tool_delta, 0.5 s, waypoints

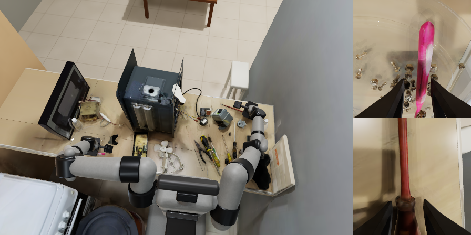R 473 1224 687, -2 93 37, 37 -34 87, 35. L -461 1214 411, -24 97 1, -9 -1 -100, 29. Camera 1242, 2 89 46, 100 -2 0

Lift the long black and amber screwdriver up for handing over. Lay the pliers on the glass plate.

R500500500500500500501 L500496500501500500501
